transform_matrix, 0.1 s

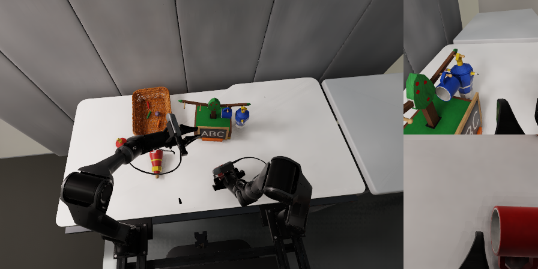R 217 -82 32, 63 27 -72, 38 -92 0, 62. L 314 16 248, 27 -93 -23, -96 -26 -9, 24. Camera -80 21 982, 47 -3 -88, -9 -100 -1
right matrix: 0.670 0.384 0.635 0.217 0.277 -0.923 0.267 -0.082 0.689 -0.003 -0.725 0.032; gripper: 0.062
left matrix: -0.027 -0.961 0.274 0.314 -0.252 -0.259 -0.933 0.016 0.967 -0.094 -0.235 0.248; gripper: 0.024

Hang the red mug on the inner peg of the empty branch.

right matrix: 0.664 0.370 0.650 0.223 0.266 -0.929 0.257 -0.081 0.699 0.002 -0.715 0.032; gripper: 0.031
left matrix: -0.026 -0.961 0.275 0.315 -0.250 -0.260 -0.933 0.016 0.968 -0.094 -0.234 0.249
